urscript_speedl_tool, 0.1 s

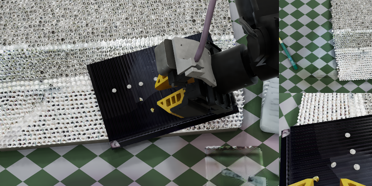R 27 654 265, -83 55 -10, -13 -1 99, 21. L -273 399 260, -2 89 46, 100 1 2, 94. Camera 718, -1 93 38, 100 1 0

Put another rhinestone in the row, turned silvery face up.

speedl(in_tool([0.000, 0.000, 0.000, 0.00, 0.00, 0.00]), a=5) # right
rq_move(200) # right
speedl(in_tool([0.000, 0.000, 0.000, 0.00, 0.00, 0.00]), a=5) # left
rq_move(0) # left
